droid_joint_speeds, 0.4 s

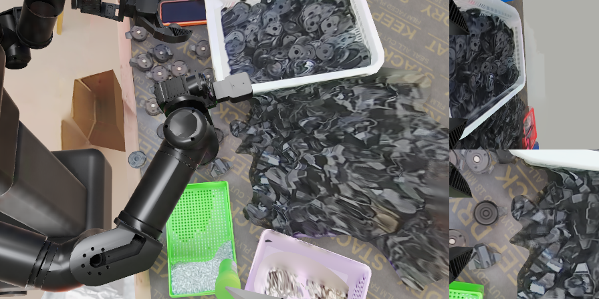R joints -73 -19 71 -82 -151 45 -89, 478 2 84, 18 5 -98, 19 -98 -2, 61. L joints 1 8 9 -157 16 77 -3, 475 228 209, 95 -14 -26, -14 -99 0, 94. Camera 482 -417 1071, 3 35 -93, 100 -7 0

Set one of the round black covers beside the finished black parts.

[-0.28, 0.33, 0.41, 0.69, -0.26, 0.15, 0.26, 0.37, 0.00, 0.00, 0.00, 0.00, 0.00, 0.00, 0.00, 0.00]
